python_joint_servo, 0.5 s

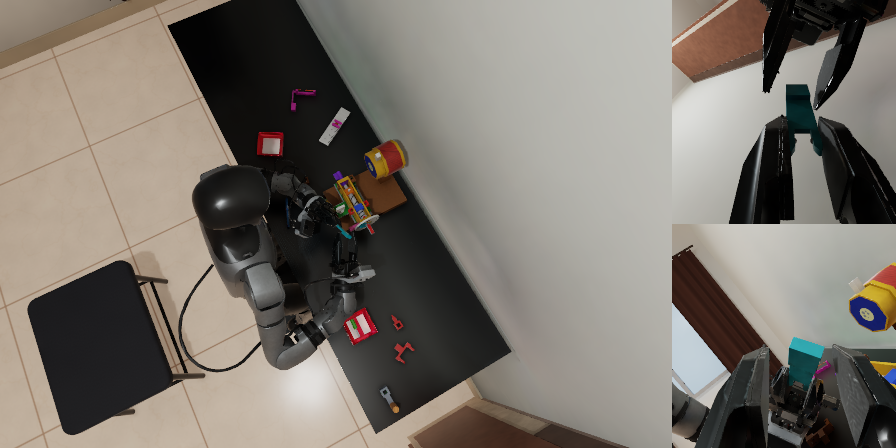R joints 6 -42 1 -21 83 17 51, 225 -92 214, 44 83 35, 77 -16 -61, 37. L joints -18 28 -30 -8 88 -26 43, 220 -48 192, 22 -85 48, 49 -32 -81, 18. Camera 87 -322 1257, 12 25 -96, 90 -44 0
right.servo_j([0.097, -0.728, 0.026, -0.358, 1.448, 0.292, 0.884])
right.gripper.move(0.037)
left.servo_j([-0.309, 0.496, -0.526, -0.137, 1.533, -0.454, 0.752])
left.gripper.move(0.018)

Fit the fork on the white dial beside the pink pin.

right.gripper.move(0.039)
left.servo_j([-0.275, 0.478, -0.567, -0.180, 1.855, -0.150, 0.826])
left.gripper.move(0.000)
